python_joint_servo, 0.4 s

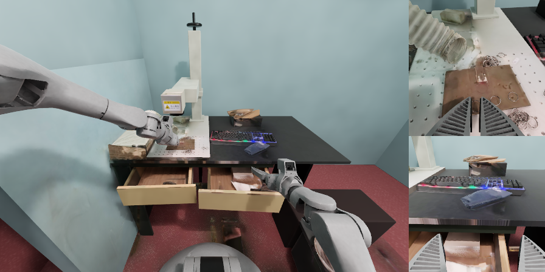R joints -92 -2 6 -137 2 -49 5, 423 -270 9, 91 0 -41, 0 -100 0, 119. L joints -43 39 144 -95 -131 1 25, 598 193 46, 71 -10 -70, -14 -99 0, 12. Base. Camera -121 26 510, 87 0 -50, 0 -100 0
right.servo_j([-1.600, -0.033, 0.113, -2.386, 0.038, -0.860, 0.083])
right.gripper.move(0.119)
left.servo_j([-0.751, 0.683, 2.505, -1.660, -2.279, 0.018, 0.440])
left.gripper.move(0.012)
base.move(0.000, 0.000, 0.000)

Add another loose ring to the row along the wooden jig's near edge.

left.servo_j([-0.719, 0.652, 2.492, -1.597, -2.284, 0.030, 0.417])
left.gripper.move(0.008)
base.move(0.000, 0.000, -0.001)
